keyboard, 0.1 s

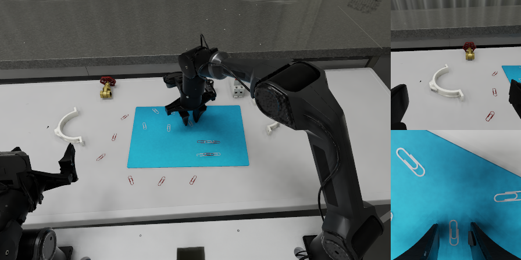R -17 579 531, -4 100 4, 90 2 43, 26. L -313 446 316, -8 19 98, 100 4 7, 100. Camera 596, 0 76 64, 100 0 0

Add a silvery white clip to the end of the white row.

-
